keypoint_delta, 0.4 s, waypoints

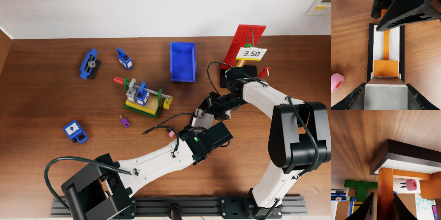R 129 739 284, -70 71 -6, 9 0 -100, 19. L 108 706 190, 14 87 47, 96 0 -28, 42. Camera 790, -1 93 37, 100 1 0

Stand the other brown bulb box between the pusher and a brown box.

R500500500500500495499500504 L500505500486500504512499496
